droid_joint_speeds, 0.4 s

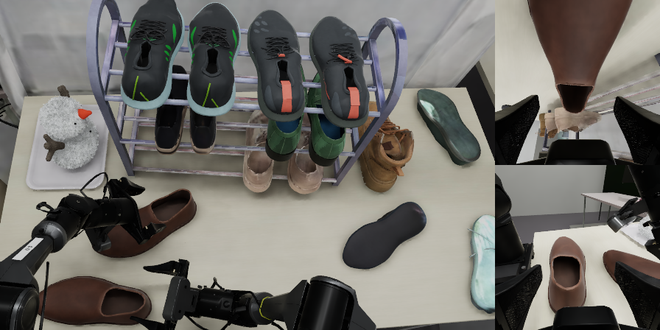R joints 65 113 -38 -10 -54 -1, 145 139 116, 23 94 -26, 97 -23 3, 97. L joints -8 101 -48 -65 33 -73, 339 141 104, 32 -55 -77, 87 49 0, 100. Camera -3 6 1046, 43 -10 -90, -5 -99 9

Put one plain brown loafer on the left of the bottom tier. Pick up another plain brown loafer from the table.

[0.01, 0.04, -0.03, -0.09, 0.08, 0.05, 0.03, 0.00, 0.00, 0.00, 0.00, 0.00, 0.00, 0.00]
